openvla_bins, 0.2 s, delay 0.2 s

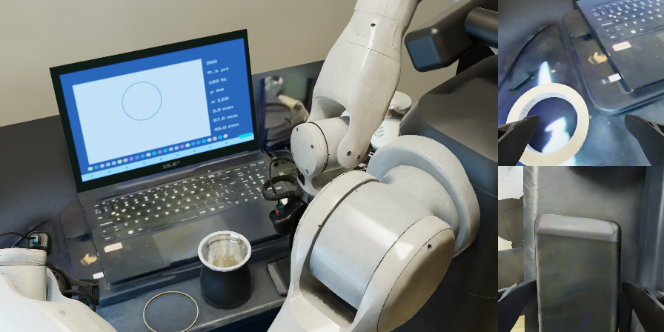R 101 164 1222, -10 80 60, -43 -58 69, 82. L -288 196 1099, -3 17 98, 100 -3 3, 82. Camera 922, 0 -77 -64

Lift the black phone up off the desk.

128 129 128 128 128 128 255 128 128 128 128 128 128 255
